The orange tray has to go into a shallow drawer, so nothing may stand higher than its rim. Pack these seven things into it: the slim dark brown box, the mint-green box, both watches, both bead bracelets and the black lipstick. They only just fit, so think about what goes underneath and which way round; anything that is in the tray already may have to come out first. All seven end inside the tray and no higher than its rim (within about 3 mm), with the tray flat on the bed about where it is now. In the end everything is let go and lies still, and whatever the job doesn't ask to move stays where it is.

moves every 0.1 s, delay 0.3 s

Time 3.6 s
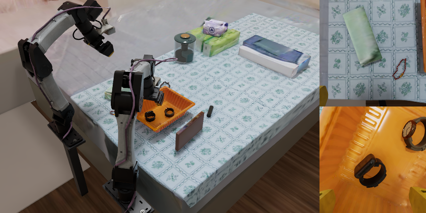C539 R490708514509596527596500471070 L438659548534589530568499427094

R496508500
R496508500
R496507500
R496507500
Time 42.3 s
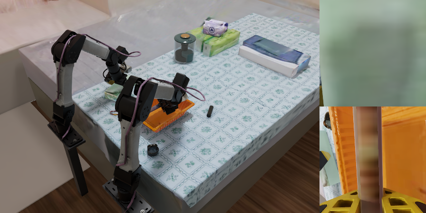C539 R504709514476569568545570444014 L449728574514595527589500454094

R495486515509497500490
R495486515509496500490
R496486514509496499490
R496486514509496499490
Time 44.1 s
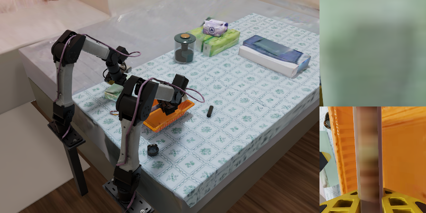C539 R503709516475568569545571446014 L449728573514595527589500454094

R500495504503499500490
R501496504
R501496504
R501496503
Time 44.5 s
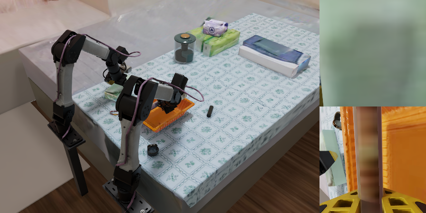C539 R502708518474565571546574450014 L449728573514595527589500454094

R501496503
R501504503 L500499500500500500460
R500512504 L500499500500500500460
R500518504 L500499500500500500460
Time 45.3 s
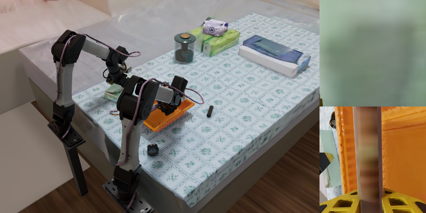C539 R502713518473565571545574450014 L449728573514595526588500453072

R501502504
R501501503
R501500502
R501500502501500499514
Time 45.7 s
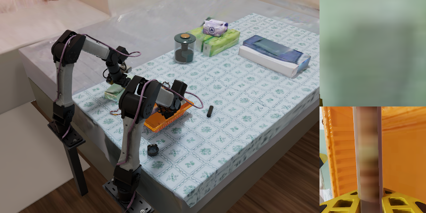C539 R502716518473564572546574451014 L449728573514595526588500453072

R501500502501500499512
R501501502501499499510
R501502500
R501503500
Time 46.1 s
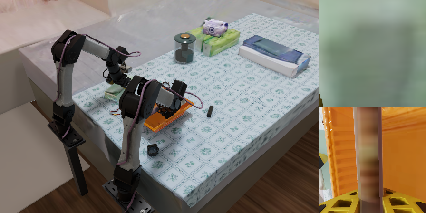C539 R502715519473563573546575452025 L449728573514595526588500453072

R501503500
R503505498496500496506
R504508496492500493506
R506509494489500489509
R507510493486501487506
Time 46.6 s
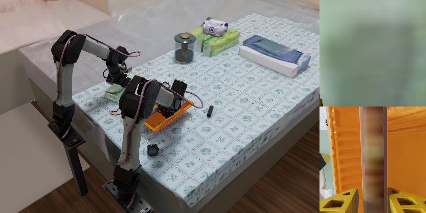C539 R502715519473563573546575453027 L449728573514596526588500453072

R508512492485501486509
R509512491484501486506
R509513490483501486509
R509514490483502486506
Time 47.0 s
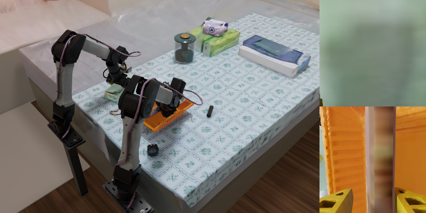C539 R502716519478570568552567448039 L449728573514596526588500453072

R509515490482502486509
R509516489482502486506
R509515489482501485510
R508514489482501485507
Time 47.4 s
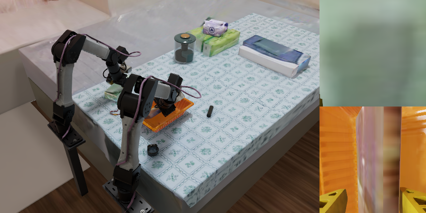C539 R503717519487579560559555441050 L449728573514596526588500453072

R507512489482501485511
R507511490482502485507
R507510490482502485511
R507509489481502485508
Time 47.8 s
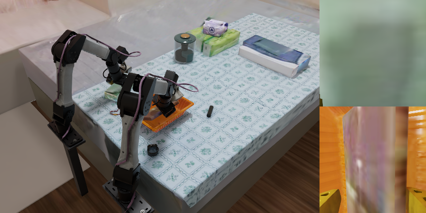C539 R503719519496586551565541436063 L449728573514596526588500453072

R507508488485501489500
R508507488488501492500
R508507487491501494500
R507506489492501495500
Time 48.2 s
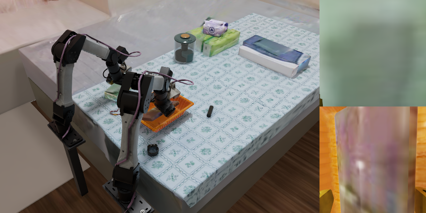C539 R503720519505591541568527432074 L449728573514596526588500453072

R506505491493501496500
R505505492493500496500
R505505492494500497500
R505506491493500497500
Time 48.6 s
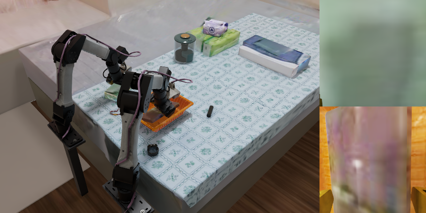C539 R503720518508592539568523431074 L449728573514596526588500453073

R505507490493501497500
R505507490493501497500
R505507490493501497500
R505507490493501497500
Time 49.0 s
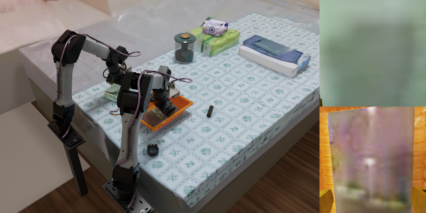C539 R503720519508592539568524431074 L449728573514596526588500453073

R505507490493501497500
R504507491494500497500
R503505493495500498500
R503505493496500498500
R503504493496501499500
R503505493496501499500
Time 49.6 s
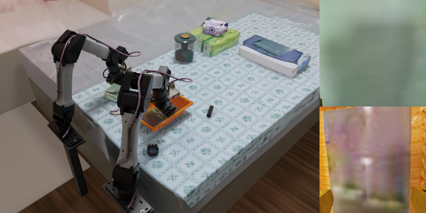C539 R504720518509592537569521431074 L449728573514596526588500453073

R504504493496501499500
R503504493497501499500
R503504493497501499500
R503504494497501499500
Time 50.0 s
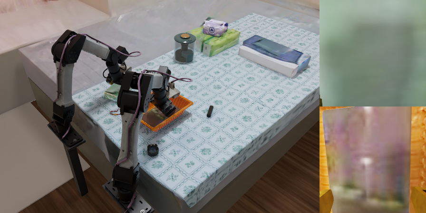C539 R504720518509593536569521430074 L449728573514596526588500453073

R503504493497501499500
R503504493497501499500
R503504493497501499500
R499495498497501499500 L500486500
R495486502497501499500 L500472500
R495473503501501498500 L505455494501502500490
R496464502506501497500 L508443487501505500490
R501459498510500497500 L514447475500509501490
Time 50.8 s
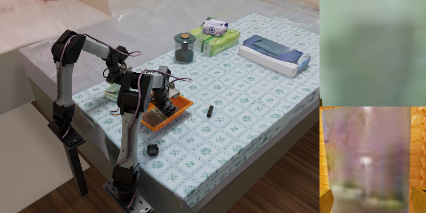C539 R504719518510593535569519430074 L449726574514596526588500453073

R507448499513500496500 L521457466499513501490
R510443500515499495500 L522471459498515502490
R508458500512499496500 L513484467497511503490
R522474501508496495495 L513483469498510502490
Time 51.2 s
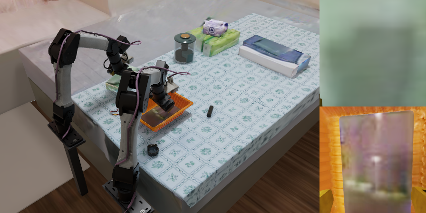C539 R503710519512591540570521432074 L455710572518594528585499448073

R535486504505494495495 L518478470500511501490
R545490506504491493500 L523474467501512500490
R535491508504492495500 L519477472501510499490
R532497509502490495495 L518481472501507499490
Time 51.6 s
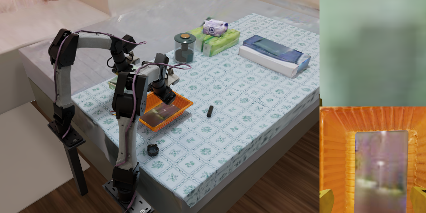C539 R507702519515587547573522435070 L461707563518596522579500439073

R533500510501488495495 L519484470500505500490
R540501511501487494500 L524485466500504500490
R532501506500490495500 L520486473
R532502503500490495495 L519492474
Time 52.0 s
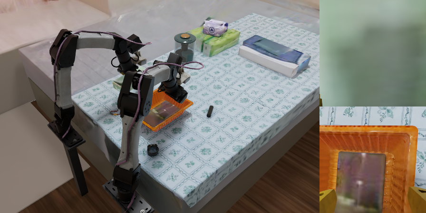C539 R519701521517586548579518441066 L468703554520596521572500431073

R532501505500489495495 L518497474500497502490
R539501508500487495500 L523499471500497502490
R532502505500490496500 L519502475500498502490
R533503502499490496495 L518502476500497503490
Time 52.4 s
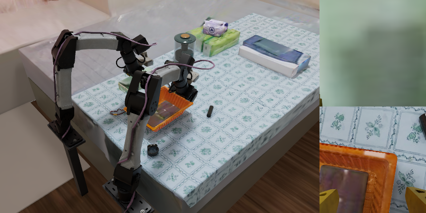C539 R531702522519585549584512447061 L477698546524595521569499428073

R532503503499489496495 L519502476501496503490
R538502507499487495500 L524500473501496503490
R530503503499490497500 L518501477501497502490
R530508500498490497495 L514508479500497503490
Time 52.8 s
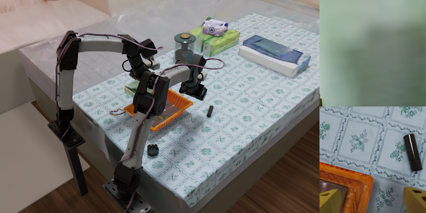C539 R543703524519585549589506454057 L486698537524595520569498427073

R530510501497489498495 L512514481501496503490
R536511505498488497500 L515518481501496503490
R527522501496491500500 L514523482501497502490
R513530495495493504500 L513523486
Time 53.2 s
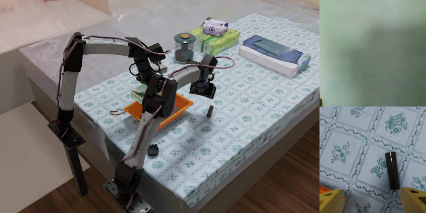C539 R554704526520585549593500462052 L493699529524595519569498427073

R501531495494495506500 L509522493502497500490
R498522498497496505500 L504520497503497501490
R498510501499497503500 L501522498503498503490
R498502501501498503500 L499522497502498503490
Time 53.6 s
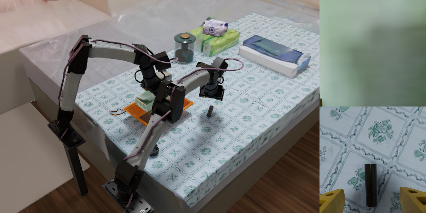C539 R562712526518587545595497468052 L498704523524595519569497427073

R499499502502498502500 L499521496502499503490
R499500502502499502500 L498520496502499503490
R498502501502499503500 L498518496502499502490
R498502501502499503500 L498518496502499502490
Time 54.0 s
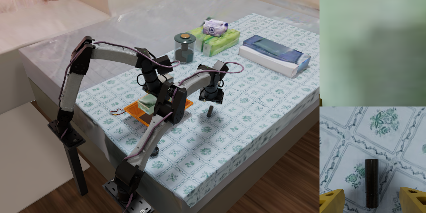C539 R562714526516588544595497469052 L500709523523595520570498429073

R499502501502499503500 L497518496502499503490
R498502501502499502500 L498517497502499503490
R498502501 L497515498502499503490
R499502501 L495513499502499503490
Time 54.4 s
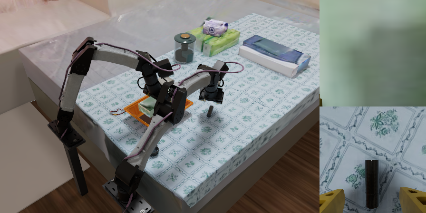C539 R562714526516588544595498469052 L501712522524595520570497429073

L494511499502500503490
L493510499502500504490
R499500502 L493510499502500504490
R499500502 L493509499502500504490
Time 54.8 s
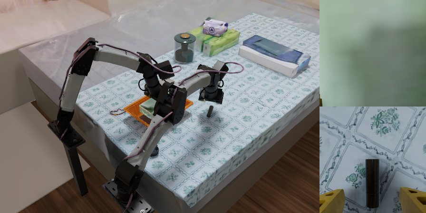C539 R562715526516589543595498469052 L501713522524595520570497429073

L493509499502500504490
L493509499502500504490
L493509499502500504490
L493509499502500504490
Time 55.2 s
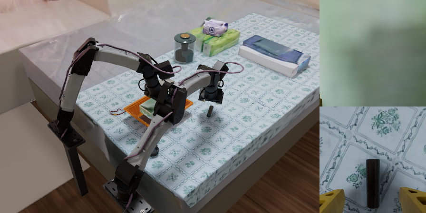C539 R562715526516589544595498470052 L502713522524595520570497429073

R501498501 L493509498501500503490
R502497500 L495507499
R502498499 L497504499
R502498499 L500501500
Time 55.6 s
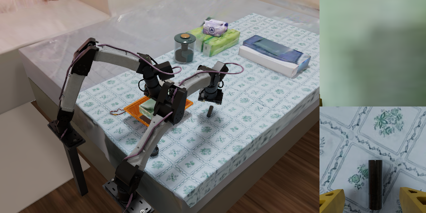C539 R561716527514588545596500470052 L500714521522595521570499429073

R502498499
R502497499
R502498498
R502498498
R502498499
R502497499
R502496499
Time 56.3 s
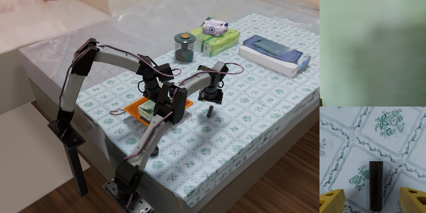C539 R561716527514588545596500471052 L500715521521595521570500429073

R502496499
R502496499
R502496499
R502496499
R503510498500502500500 L500506500
R503524498500503500500 L501513500
R502533498 L501517499
R502530500 L502518499500501500490
R506511504503502497500 L503513500
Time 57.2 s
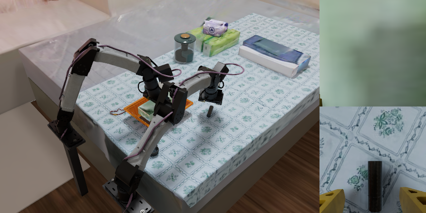C539 R561720526513589544595501470052 L499717521521595521570500429073

R507506505503502497500 L504510500
R506508505503502497500 L504509501
R504509502 L503508500
R502508500 L501506500
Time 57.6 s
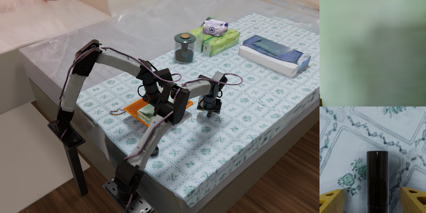C539 R561728525513589544595501470052 L499722521521596521570501429073

R502502500 L501505500
R502501500 L501505500500501501523
R501501499 L501505500500501501523
L501505500500501500520
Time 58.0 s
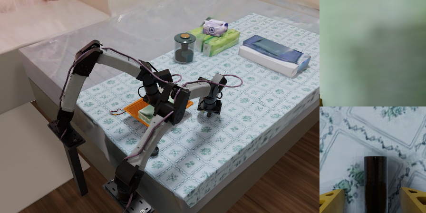C539 R561730526514588545595500470052 L500722521521595521570500429073

L500505499
L498505499
L497505499
L497505499
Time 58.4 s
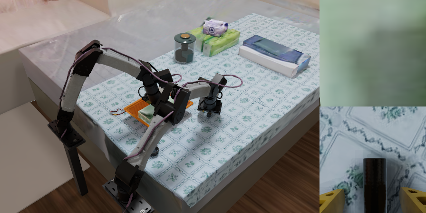C539 R561730526514588545595500470052 L501722521523595522570499429094

L497505499
R501498500 L496501499495501498500
R501497500 L496497500491501494500
R501497501 L496496499491501495500
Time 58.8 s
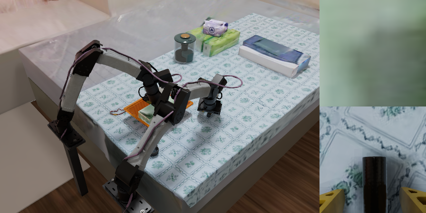C539 R561731526514588545595501469052 L501722521523595522570499429094

R500497501 L499486501489501491500
R500497501 L503479500489502487500
R500497501 L502479498489502488500
R500497501 L502481498488503486500
